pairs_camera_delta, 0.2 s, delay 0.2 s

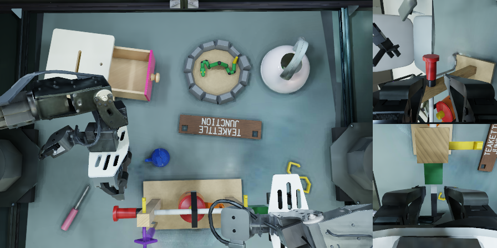R 173 169 633, -1 11 99, -2 -99 11, 27. L -129 131 641, 1 83 56, -2 -55 83, 23. Camera 858, 0 -12 -99

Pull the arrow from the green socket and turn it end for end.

R: position x=+1 y=+1 z=+2 rotation rx=+0.2 ry=+0.4 rz=+0.0 grip=+1 | L: position x=+0 y=+12 z=+2 rotation rx=-0.8 ry=+0.2 rz=-0.4 grip=+1
